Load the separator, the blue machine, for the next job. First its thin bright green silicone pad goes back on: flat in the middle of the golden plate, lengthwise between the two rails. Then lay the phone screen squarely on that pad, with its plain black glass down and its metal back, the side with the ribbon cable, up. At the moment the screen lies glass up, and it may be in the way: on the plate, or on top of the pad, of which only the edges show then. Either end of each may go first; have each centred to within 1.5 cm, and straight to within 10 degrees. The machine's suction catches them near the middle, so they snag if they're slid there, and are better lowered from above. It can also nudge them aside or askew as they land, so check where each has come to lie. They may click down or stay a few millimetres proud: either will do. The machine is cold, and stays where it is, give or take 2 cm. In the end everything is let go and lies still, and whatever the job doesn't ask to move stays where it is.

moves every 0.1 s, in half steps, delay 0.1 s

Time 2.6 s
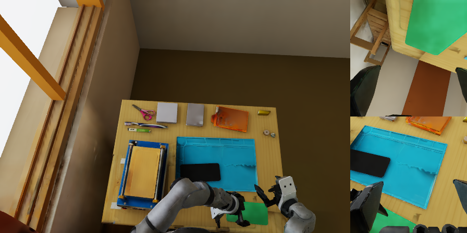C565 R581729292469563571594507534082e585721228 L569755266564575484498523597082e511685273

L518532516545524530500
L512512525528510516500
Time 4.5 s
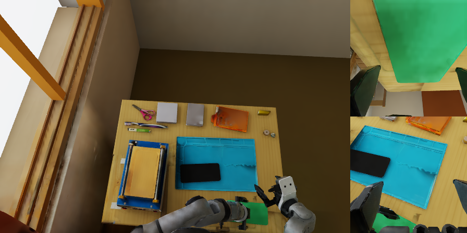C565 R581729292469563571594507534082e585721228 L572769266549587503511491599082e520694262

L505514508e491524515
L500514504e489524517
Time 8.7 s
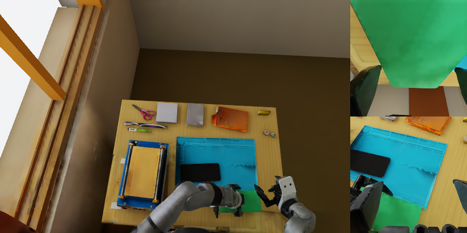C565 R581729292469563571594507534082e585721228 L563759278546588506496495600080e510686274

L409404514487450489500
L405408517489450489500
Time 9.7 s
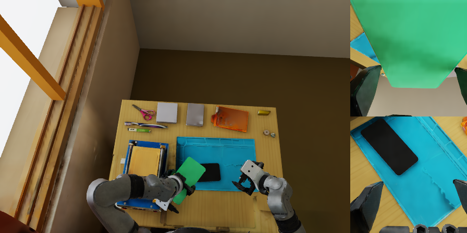C565 R557737302452579539555492583082e589712245 L508733295533587538419505559080e455668271

R411602520477426464500 L368506530504446502500e411556426
R421602517481430466500 L372506528506448503500e425564424
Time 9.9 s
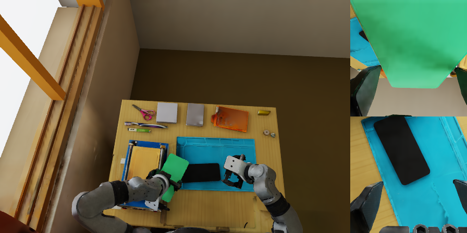C565 R547744306452585522532493594082e585711255 L495734297525587543410505542080e445672264

R447582515485446471500 L390504526507456505500
R465560515490458477500 L406496531511464507500
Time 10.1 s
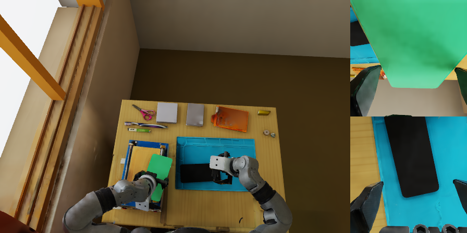C565 R539752307457590507511497599082e580712264 L483736298517588545404504527080e439677257

R487530511495478486500 L440508523509476505500
R497510508499490494500 L465518517508486503500
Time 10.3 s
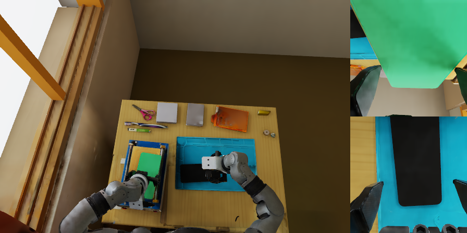C565 R536758308462592499500501600082e575713268 L475737300510587548401502517080e436680253

R501496508 L489510517508494499500
R497492508 L502496518510496497500
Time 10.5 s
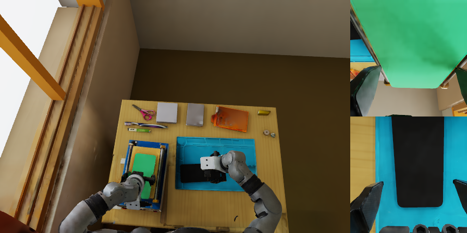C565 R536759308464593497497502600082e574713269 L471740300506588548401500513080e436682252

R497492508 L505490516508498495500
R495490509 L505488514508498497500
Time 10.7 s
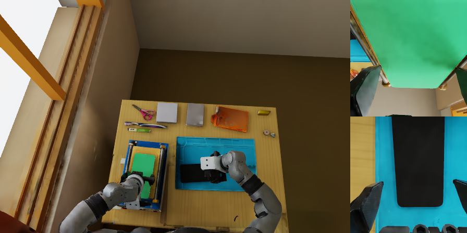C565 R536759308464593497497502600082e574713269 L471740300506587548401500513080e435682252

R497492508 L505488514508500497500
R499494506 L505488514508500497500
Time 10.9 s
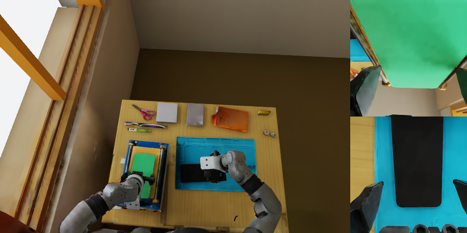C565 R536759308464593498497501600082e574713269 L471740300506587548401500512080e435682252

R498496504 L505490512508500497500
L505492510
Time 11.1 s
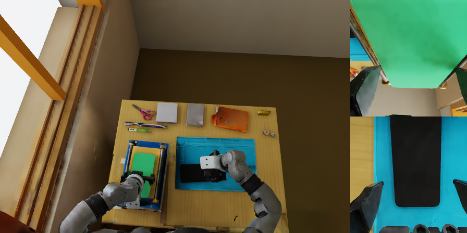C565 R536758309464593498497501600082e574712269 L471740301506587549401500512080e435682252

L505494506
hold
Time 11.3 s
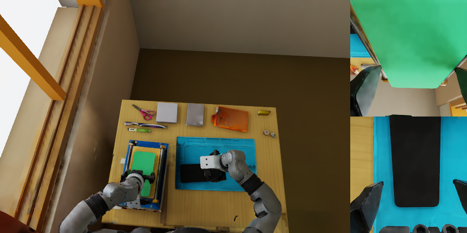C565 R536758309464593498497500600082e574712269 L471739302506586551401500512080e435682252

hold
hold
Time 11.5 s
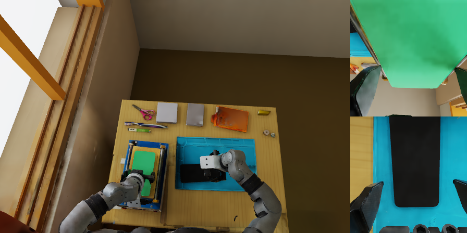C565 R536758309463593498497500600082e574712269 L472739302507586551401500512080e436682252

hold
R496514498508500499500 L504516498498496500500
R492528497516500501500 L508534497496494500500
R488540495522498500500 L503532494
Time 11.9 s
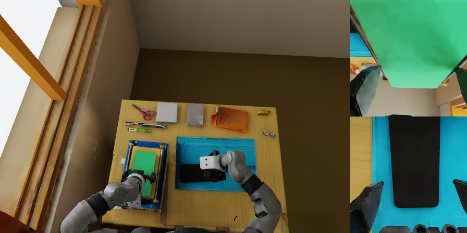C565 R535759309464593501497498600082e574713269 L472740302506586551401500512080e436681254

R486542497524496502500 L499520494
R490538499516496501500 L497512490
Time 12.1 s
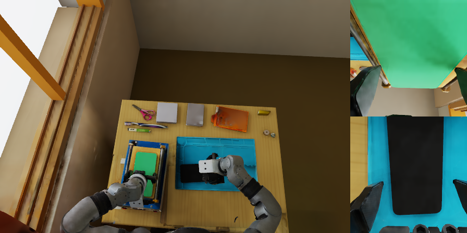C565 R534763308463593507497492600082e575716267 L473742302505586551400500510080e437681256

R494534497508496499500 L495514488
R498522502 L495514490
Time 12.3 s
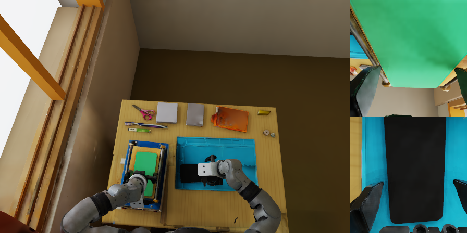C565 R533766308463592511496487599082e575718265 L473742302506585552400501510080e436681255

R502516504 L495516492
R500512504492500499500 L495516494494500501500e498510502
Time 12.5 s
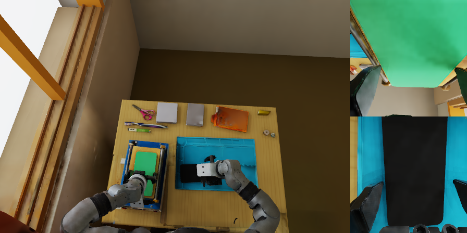C565 R533767309463592511495486599082e574718265 L473742303506585553400501510080e436681255

R500510502486500499500 L495516494492500501500e498510502
R502512498482500500500 L497512494492502501500
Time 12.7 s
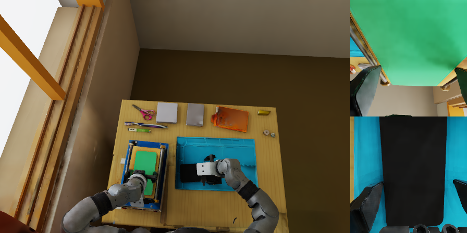C565 R533768310463592510495487599082e573718266 L473743303506584554400501509080e436682256

R501512494480500500500 L499510494492504503500
R501510494482500500500 L499510494
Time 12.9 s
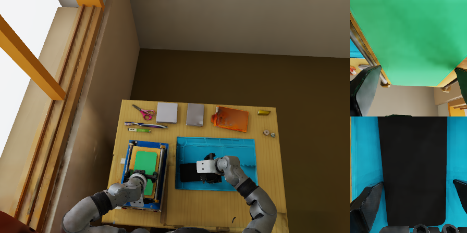C565 R533768310464593506496492600082e572718268 L473743303506585553401501510080e436682256

R501510494484500499500 L500510496
R501508492490500499495 L500506496
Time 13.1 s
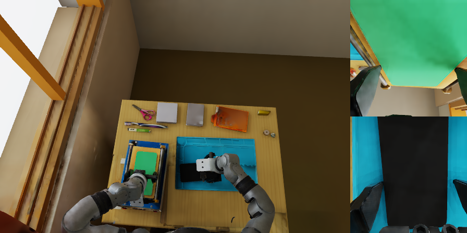C565 R533769311464593502496496600082e570718269 L473744303505585552401500511080e437682257

R501506490494500501495 L500506498
R499504492498498500486 L500506498
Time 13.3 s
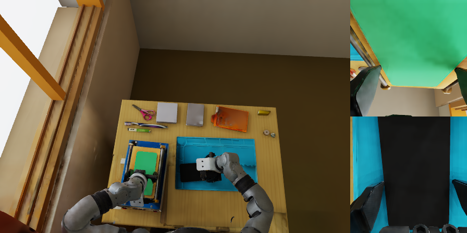C565 R533769310464593500496499600079e570718270 L473744303505586551401500511080e437682257

R499504490498498500489 L500506498
R499504492498500500491 L500506498
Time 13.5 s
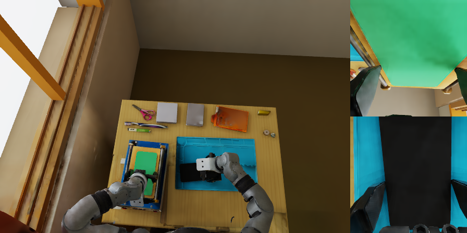C565 R533769310464593500496499600076e570718270 L473744303505586551401499511080e437682257

R499504492498500500491 L500506498
R501504494498500500491 L500506498
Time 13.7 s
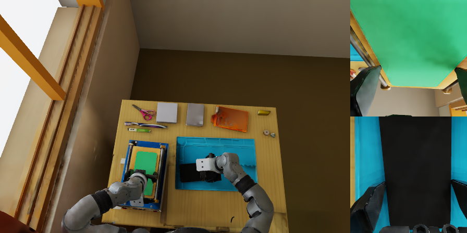C565 R533769310464593499495499600076e570718270 L473744303505586551401499511080e437682257

R501504494 L500506498
R501504494 L500506498
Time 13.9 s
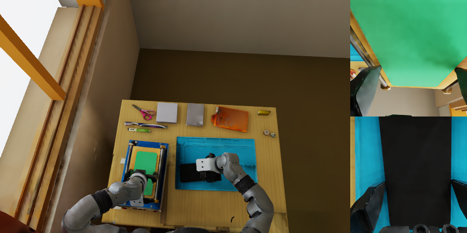C565 R533769310464593499496499600076e570718270 L473744303505586551401499511080e437682257

R501504494 L500506498
R500502496 L500506498
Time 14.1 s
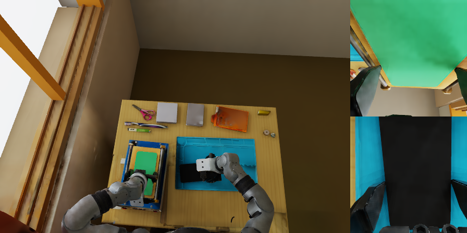C565 R533769310464593499495499600076e570718270 L473744303505586551401499511080e437682257

R500502496 L500506498
L500506498
